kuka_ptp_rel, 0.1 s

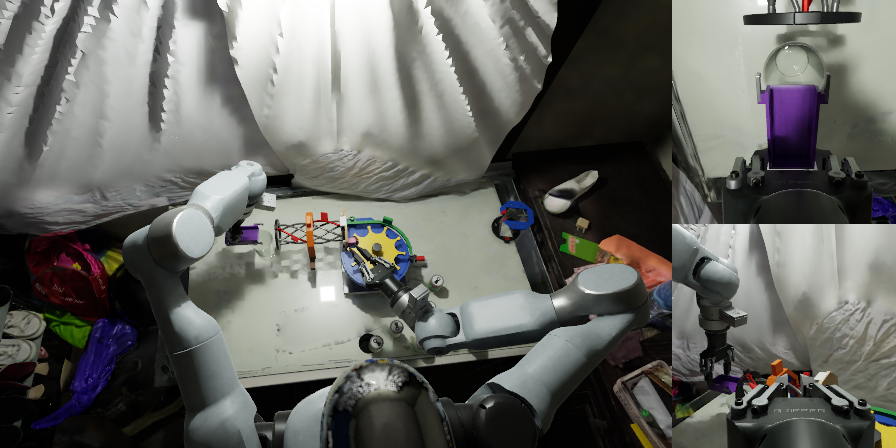R joints -154 -36 75 137 70 30 50, 436 -31 271, 83 54 -15, 52 -84 -16, 15. L joints -51 -73 132 -73 -52 25 57, 566 326 141, 1 33 -94, -100 2 0, 54. Camera 14 46 1230, 46 -3 -89, -8 -100 0

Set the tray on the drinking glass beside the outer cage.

R: GRIP(14.8)
L: PTP_REL {A1 0.18, A2 -0.35, A3 -0.30, A4 -0.16, A5 -0.28, A6 0.54, A7 -0.19}
L: GRIP(12.7)
